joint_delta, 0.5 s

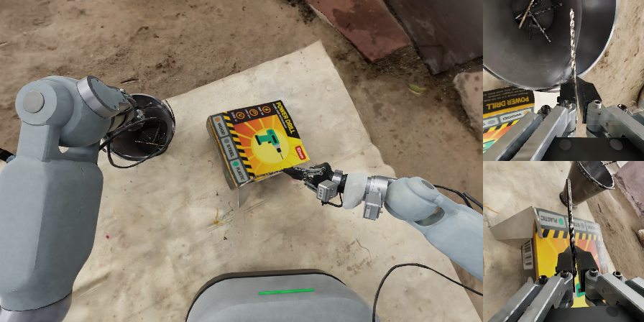R joints -48 40 -23 103 -11 8 -25, 378 -8 255, 30 79 -53, 81 9 59, 6. L joints 47 -46 -20 -90 -144 -34 -69, 544 402 280, 42 -1 -91, 80 48 37, 5. Camera 298 201 852, 18 -12 -98, -2 -99 12

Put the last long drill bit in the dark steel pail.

R518566499492464471534494 L524436490584529563567495
